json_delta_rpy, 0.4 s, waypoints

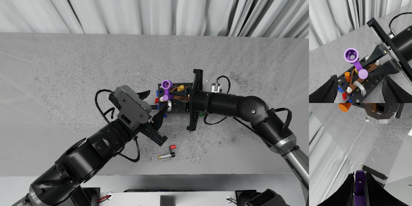R 299 -4 191, 36 76 -54, -88 8 -47, 11. L 251 52 269, 72 -59 -37, -65 -76 -5, 54. Camera 61 52 740, 37 0 -93, 2 -100 0

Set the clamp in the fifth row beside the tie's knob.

{"right": {"position": {"x": -3.6, "y": 10.2, "z": 22.7}, "rotation": {"roll": 5.4, "pitch": 2.0, "yaw": -1.3}, "grip": 0.00}, "left": {"position": {"x": 0.4, "y": -0.3, "z": -0.6}, "rotation": {"roll": -0.1, "pitch": 0.1, "yaw": -0.1}, "grip": 0.54}}
